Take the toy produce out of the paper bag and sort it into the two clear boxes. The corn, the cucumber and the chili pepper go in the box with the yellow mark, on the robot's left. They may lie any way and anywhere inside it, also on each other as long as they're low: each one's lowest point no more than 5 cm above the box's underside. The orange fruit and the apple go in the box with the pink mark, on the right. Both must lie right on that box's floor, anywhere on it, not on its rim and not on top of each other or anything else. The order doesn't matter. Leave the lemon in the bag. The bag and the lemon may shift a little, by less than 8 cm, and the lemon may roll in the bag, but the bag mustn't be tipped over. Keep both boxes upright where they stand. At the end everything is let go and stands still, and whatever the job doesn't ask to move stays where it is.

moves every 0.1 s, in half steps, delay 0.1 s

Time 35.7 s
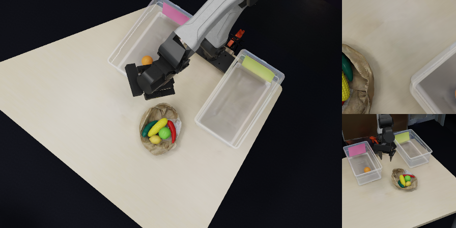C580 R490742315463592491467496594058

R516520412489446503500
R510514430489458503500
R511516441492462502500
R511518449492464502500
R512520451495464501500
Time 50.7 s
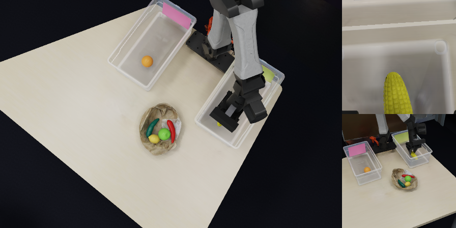C580 R551767300475592471421498562025

R501514487493504500490
R502514485493504500490
R503506483493504500490
R503500483493504500490
R503498483493504500490
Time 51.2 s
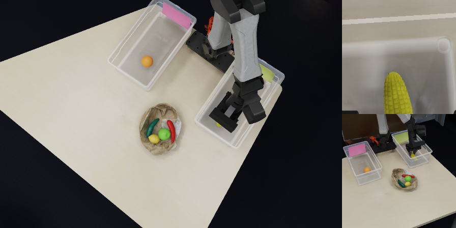C580 R551770300475592471421498562025

R502496485493504500490
R501498487493504500490
R500496488493504500490
R499498490495504501490
R500498493
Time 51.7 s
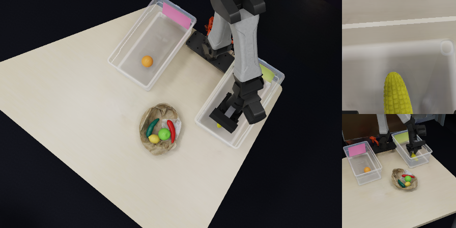C580 R552770299475592469422499562025

R500498496
hold
hold
hold
hold
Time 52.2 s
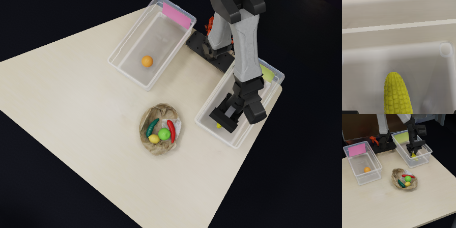C580 R551770298474591468423500563025

R501500498500500500517
R501498498500500500517
R501498498500500500514
hold
hold
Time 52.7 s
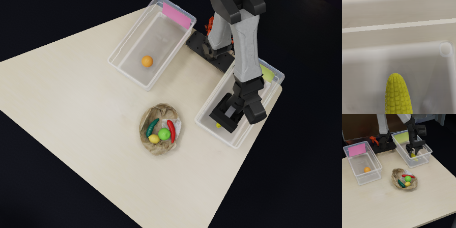C580 R551770298474591468422499563041

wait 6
R495478513505500503500
R490458526511500504500
R490422529512500503500
R493396528511498497500
R478376515509496492500
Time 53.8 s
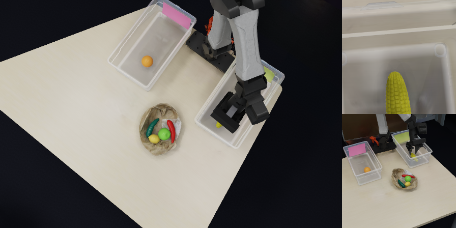C580 R551763298473591470422498563041

R459374511514492487500
R435404516520490489500
R427434523525484489500
R428456528525478489500
R455472530522478490500
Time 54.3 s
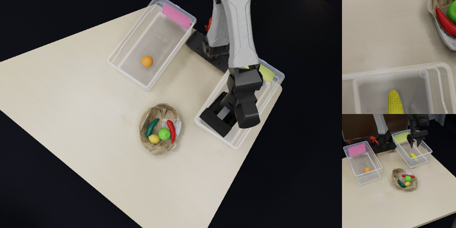C580 R539741293478593472425502566041

R456482521519476490500
R447492516519476490500
R430496510520480489500
R441496510515482490500
R448498507515480490500
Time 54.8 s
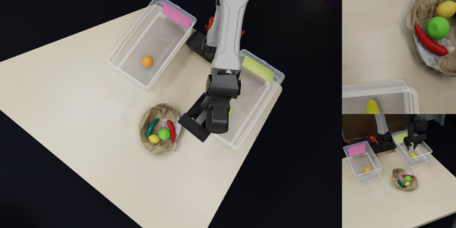C580 R525738292481596478423500564041

R446502506515478490500
R432506502516480488500
R443506507513484489500
R446508506513482489500
R444512505514480487500
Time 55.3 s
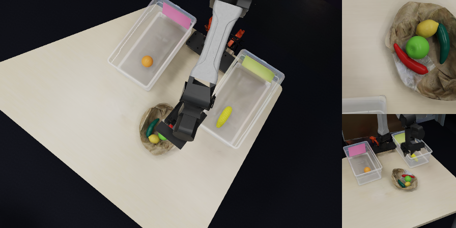C580 R512739290485598484420498560041

R433516501515482486500
R448514507511484488500
R449516508510484487500
R447518504510484487500
R437522496511484485500
